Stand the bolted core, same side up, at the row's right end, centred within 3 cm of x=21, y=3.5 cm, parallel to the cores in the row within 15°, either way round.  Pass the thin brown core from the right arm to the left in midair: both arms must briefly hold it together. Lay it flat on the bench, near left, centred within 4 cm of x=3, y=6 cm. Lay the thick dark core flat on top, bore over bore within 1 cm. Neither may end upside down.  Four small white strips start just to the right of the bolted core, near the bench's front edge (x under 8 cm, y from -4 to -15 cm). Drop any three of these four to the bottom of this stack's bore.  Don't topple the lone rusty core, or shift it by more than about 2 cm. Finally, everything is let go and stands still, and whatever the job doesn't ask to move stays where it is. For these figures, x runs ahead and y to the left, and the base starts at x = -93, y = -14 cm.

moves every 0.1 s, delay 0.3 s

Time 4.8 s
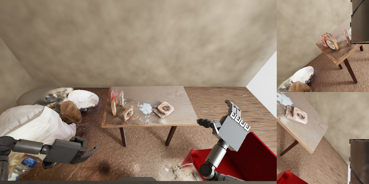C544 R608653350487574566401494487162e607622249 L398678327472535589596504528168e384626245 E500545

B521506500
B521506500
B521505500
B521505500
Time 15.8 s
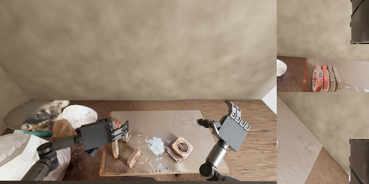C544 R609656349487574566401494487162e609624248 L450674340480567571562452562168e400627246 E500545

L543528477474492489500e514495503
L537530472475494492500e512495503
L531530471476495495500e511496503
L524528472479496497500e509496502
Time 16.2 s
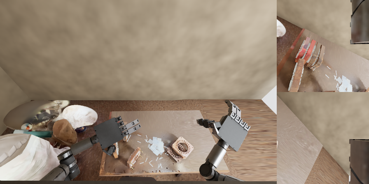C544 R609656349487574566401494487162e609624248 L470683335491592539538467586168e406625248 E500545

L518523475484497499500e507497502
L512517480488498500500e505498500
L507509488493499500500e503499500
L503503496e501500500
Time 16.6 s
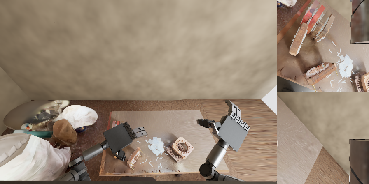C544 R609656349487574566401494487162e609624247 L482696323496600506529495596168e411623249 E500545

hold
hold
hold
hold
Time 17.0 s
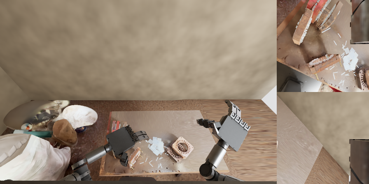C544 R609656349487574566401494487162e609624247 L485699319496600497527504596168e412623249 E500545

R499499501500499500500e501500500
R497496504502496499500e504500500
R494492508504492498500e508499501
R490490511505488496500e512498501
R487489512505484495500e516497500
R484490510504481495500e519497499
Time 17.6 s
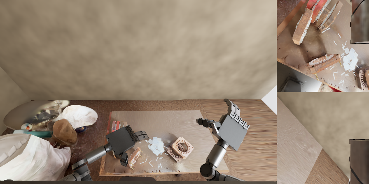C544 R608654350485572567402495483162e611624247 L485699319496600497528504596168e412623249 E500545

R482494507503479494500e521495500
R481500504502478492500e522494501
R481507499500477491500e523493501
R483515493496476490500e526491499
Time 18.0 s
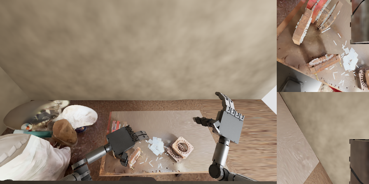C544 R601650354472569566409504458162e618623247 L485699319496600497528504596168e412623249 E500545

R489524487493476489500e527490497
R497531482491478488500e526489497
R506538479488481487500e525488497
R514541476486483487500e525487497
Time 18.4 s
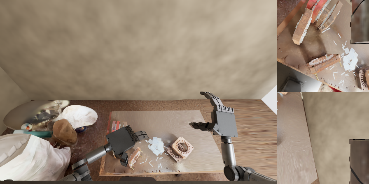C544 R592655353459575551432512428162e628619247 L485699319496600497528504596168e412623249 E500545

R523543473485486487500e524486496
R530542472484489487500e522486496
R535539473485492487500e519487495
R538534475486495488500e517488496
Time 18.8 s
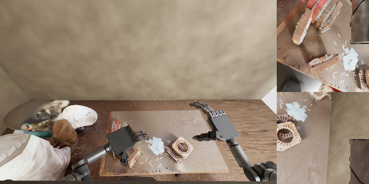C544 R594671342462590524457506410162e638615246 L485699319496600497528504596168e412623249 E500545

R537528478488497489500e514489496
R533521482490497491500e511491497
R525514487493498494500e507494498
R515507493497500496500e504496499
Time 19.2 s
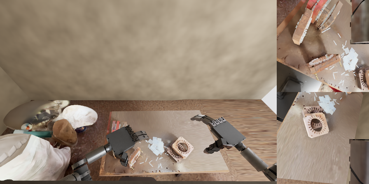C544 R608687331478598500467492406162e645609245 L485699319496600497528504596168e412623249 E500545

R506503497e502498499
R501501499
hold
hold
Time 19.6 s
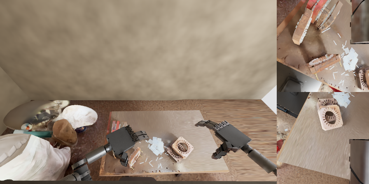C544 R617692327486599491468487406162e648607244 L485699319496600497528504596168e412623249 E500545

hold
Re502503496
Re506504493
Re509505491 Le491517489
Re512507489 Le489522486
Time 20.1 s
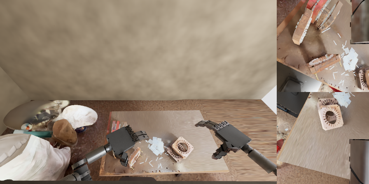C544 R618692327487599491468487406162e649607244 L485699319496600497528504596168e412623249 E500545

R502502499e510508490 L499502499
Re509506491
R500496501e511504489 L500498498e489519489
R500496500e515506487 L500497499e486525487
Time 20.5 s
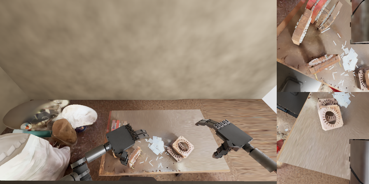C545 R618691326486599491468487406162e652607241 L485698318495600497527504596168e411626245 E500545

Re513507488 Le487524489
R500498500e509505491 L500498499
R499495500e509503491 L501494499
R499493500e512503489 L501492499e486520493
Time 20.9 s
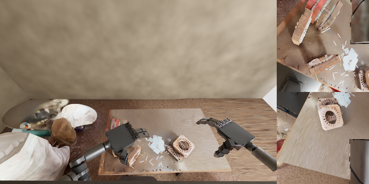C544 R616683329486599491467487406162e652601241 L484690322496600497528504596168e406623248 E500545

R499494500e514506487 L500494500e483526493
R501498500e512508489 L500498499e485526494
R500497500e510506491 L500497500
R500495499e509504491 L501494499
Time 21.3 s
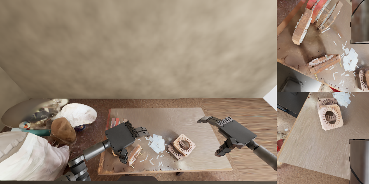C544 R620682327486599491468487406162e658602237 L487689319496600497527504596168e407627243 E500545

R499493500e511504490 L501492499e482521500
R500495500e511506491 L500494499
R499494499e509505492 L500494500
R499492500e511505490 L501492499e480522506
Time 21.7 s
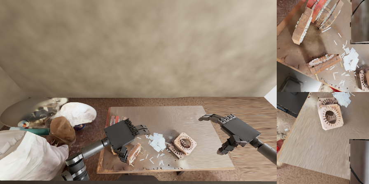C544 R618674330486599491468487406162e659597237 L485682322496600497527504596168e401626246 E500545

R499494500e511507491 L500494499e478524508
R500495499e509506492 L500495499
R500494499e509505493 L500494500
R499492500e510505492 L501490499e472520520
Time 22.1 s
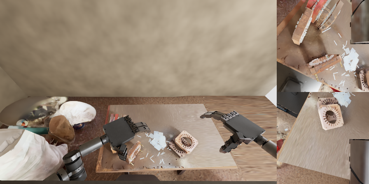C544 R617665326486599491468487406162e661590231 L485672318496600497527504596168e395624243 E500545

R499493500e510508492 L500493499e469522525
R499494499e510508492 L500494498e472520527
R499494499e509507493 L500495497e472517530
R499493500e509506493 L500496495e471513535
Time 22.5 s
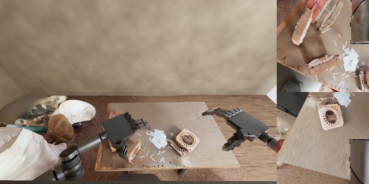C544 R619662327486599491469487406162e666591230 L487669319495600498526503596168e392627247 E500545

R499492500e509505494 L497497497e470508540
R499491499e508504494 L496493501e472503543
R499491499e508503494 L497491502
R499491499e507503495 L497494501
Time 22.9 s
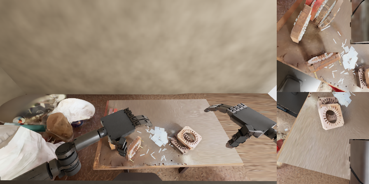C544 R618650331486599491468487406162e666582232 L486656323497600496528505596168e383621261 E500545

R499490499e507504494 L496493502e479499545
R499493500e507506495 L496494502e481501545
R499494500e506506495 L496497501e486504539
R499493499e505505495 L497497500e489504536
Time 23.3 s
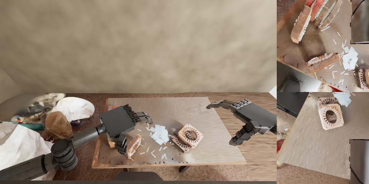C544 R618640329486599491468487406162e668576228 L486647320497600497527504596168e378613267 E500545

R499492499e504503496 L496496499e491501532
R499493499 L497496498e493499524
R499492500 L497497498e496496517
R499491500 L497496498
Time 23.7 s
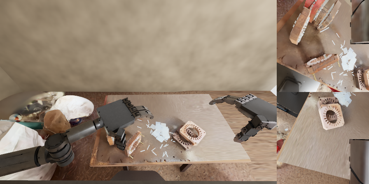C544 R618631329486599491468487406162e669568227 L486636322497600498527502596168e374605277 E500545

R499489499 L497494499
R499492499 L498494499
R500495500 L499496499
R500496500 L500497499
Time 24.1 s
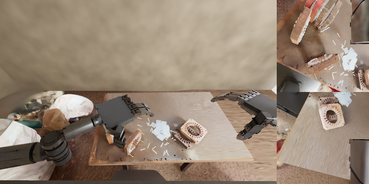C544 R621626325486599491466487407162e670565221 L489632321497600498529503596168e375601284 E500545

R500498500
hold
hold
hold
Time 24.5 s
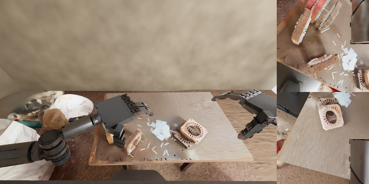C544 R621624325486599491466487407162e670564221 L488630321496600498529503596168e374599285 E500545

hold
L500502500e500501499
L500505500499499500500e501501500
L501509500e502499502
L502513500498498501500e503498503
L501517501498497502500e505498504
L503519500498497501500e505497505
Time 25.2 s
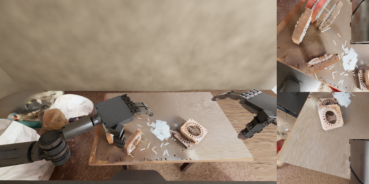C544 R621624325486599491466487407162e670563221 L488632321497600496528504596168e375599285 E500545

L502521501499497501500e505496506
L502522501499498501500e506496506
L502522501499498501500e506495506
L501522502e507495507
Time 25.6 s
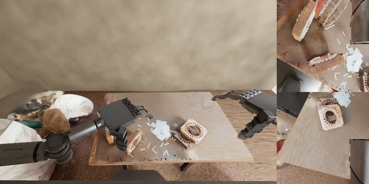C544 R621624325486599491466487407162e670563221 L489639321496600493524508597168e376598287 E500545

L501522502501500500500e507494507
L501521503502500500500e507494507
L500520502503501500500e508494507
L499518502503502500500e507494507
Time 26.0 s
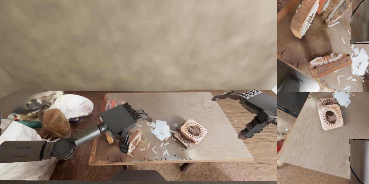C544 R621624325486599491466487407162e670563221 L490648321496600491522510597168e379596289 E500545

L498517502503502500500e507494507
L499515502502503500500e507494506
L499514501502504500500e506495505
L498511502502503500500e505495504
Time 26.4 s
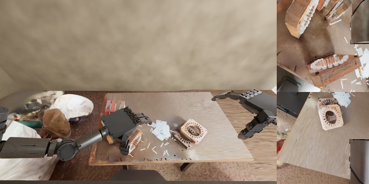C544 R621624325486599491466487407162e670563221 L490656322497600494523507597168e382593292 E500545

L497509501502503501500e504496504
L498507501e503497503
L499504500e502499501
Le500500500
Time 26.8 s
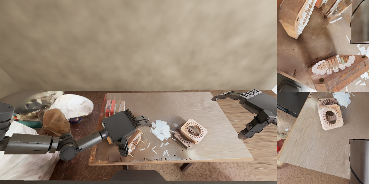C544 R621624325486599491466487407162e670563221 L490661322497600496528504596168e384591294 E500545

hold
hold
hold
hold
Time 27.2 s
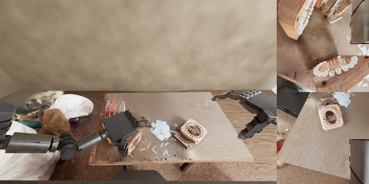C544 R621624325486599491466487407162e670563221 L489662322496600497529504596168e385590295 E500545

L500500500500501499470
L500500499500501499470
L499501499500501500478
L500500499500500500489
L500500500500500500485
L500500499500500499489
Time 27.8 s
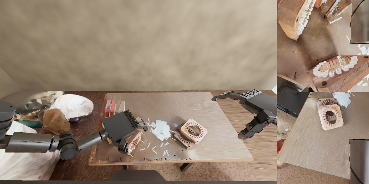C544 R621624325486599491466487407162e670563221 L489662322497600498529503595134e385590295 E500545

hold
hold
hold
hold
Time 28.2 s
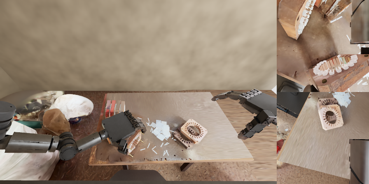C544 R621624325486599491466487407162e670563221 L489662321497600497529503596117e385590295 E500545

L501501502500500500489
L502501503500500500489
L503500505500500500484
L504500505500500501488
L504500506501500500483
L504500506501500500486e502504498
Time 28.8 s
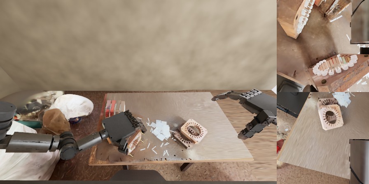C544 R621624325486599491466487407162e670563221 L490662322498600496529504596109e385590295 E500545

L503501505500500501484e500504498
L503500504500500500486
L501499502501500500488
L500499501501500500489
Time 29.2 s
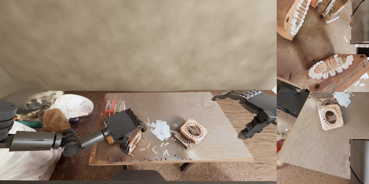C544 R621624325486599491466487407162e670563221 L492662324497600497530504595098e387590295 E500545

L500494500500500500489
L500489500
L500479500
L500470500
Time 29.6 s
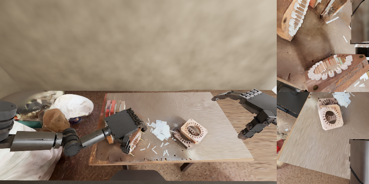C544 R621624325486599491466487407162e670563221 L492662325496600498530503595097e387590295 E500545

L501480501
L501494501e496503497
Le497505497
hold
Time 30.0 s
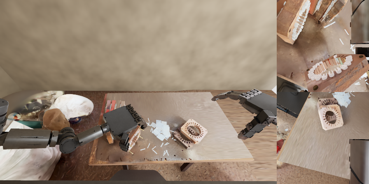C544 R621624325486599491466487407162e670563221 L491653325496600498530503595097e383587296 E500545

hold
hold
hold
hold
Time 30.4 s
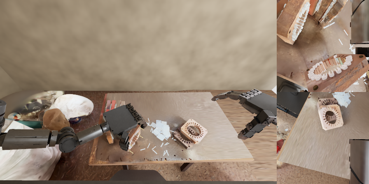C544 R621624325486599491466487407162e670563221 L491653325496600498530503595097e383588295 E500545

L504498508501498499490e504503500
L512492530504492497490e514510498
L518486554507485496490e527519494
L516485569506478495490e537525490
L505494571502473496490e543526485
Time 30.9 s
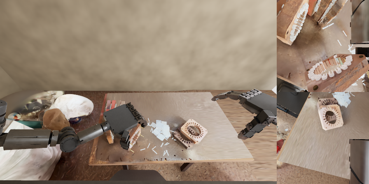C544 R621624325486599491466487407162e670563221 L493652329497600499527501596097e385589295 E500545

L491509561497471499490e544523482
L482523542493473500490e541519481
L481529522491479501490e532513484
L486523508493487502490e520507489
